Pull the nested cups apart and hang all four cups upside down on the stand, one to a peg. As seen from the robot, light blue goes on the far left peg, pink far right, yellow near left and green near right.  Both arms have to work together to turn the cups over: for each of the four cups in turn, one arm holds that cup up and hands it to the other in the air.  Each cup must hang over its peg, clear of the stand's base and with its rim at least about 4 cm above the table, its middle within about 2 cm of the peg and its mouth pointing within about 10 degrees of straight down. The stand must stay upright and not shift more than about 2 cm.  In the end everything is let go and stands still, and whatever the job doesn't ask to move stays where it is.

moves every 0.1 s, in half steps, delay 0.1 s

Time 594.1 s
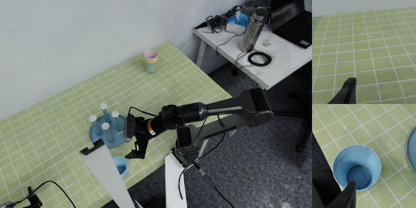C555 R469681329435576495492500600101 L379685284449537578585506552101

R489498463502482490500
R490498469503484492500
R491498471502486494500
R492498484502490497500
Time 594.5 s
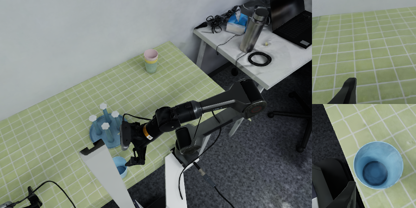C555 R469682322441580489482501598101 L379685284449537578585506552101

R492496487502492497500
R494496484502492497500
R493496483502492497500
R493496483501492496500
